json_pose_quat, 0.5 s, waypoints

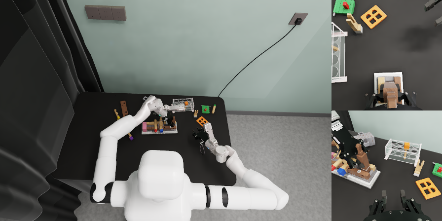R 452 -228 141, 79 45 -43, 50 -87 0, 29. L 533 -73 102, 5 -50 -86, -100 -9 0, 23. Camera -137 -11 1309, 53 0 -85, 3 -100 3
{"right": {"position": [0.452, -0.228, 0.141], "rotation": [0.138, -0.816, -0.216, -0.518], "gripper": 0.029}, "left": {"position": [0.533, -0.073, 0.102], "rotation": [0.175, 0.713, -0.651, 0.192], "gripper": 0.023}}

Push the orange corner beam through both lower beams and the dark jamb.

{"right": {"rotation": [0.138, -0.817, -0.216, -0.517], "gripper": 0.030}, "left": {"position": [0.533, -0.073, 0.097], "rotation": [0.174, 0.713, -0.651, 0.196], "gripper": 0.022}}
